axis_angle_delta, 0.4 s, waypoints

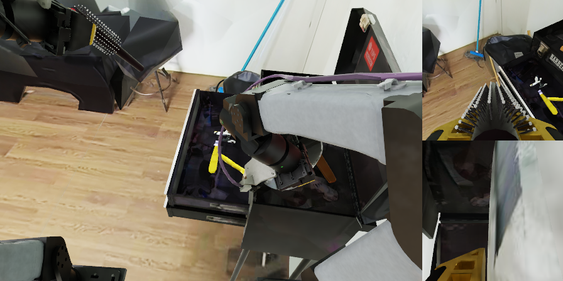R 226 -216 99, 19 -62 -76, 98 20 9, 9. L 349 197 329, 76 -40 -51, -51 -85 -9, 13. Camera -81 -46 571, 62 4 -78, 6 -100 0

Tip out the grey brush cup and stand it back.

right position: -1.8 -1.3 0.2; rotation: -0.58 0.76 -0.28 5.3; gripper: 0.0
left position: 0.0 0.0 0.0; rotation: 0.61 0.12 0.78 0.1; gripper: 0.0
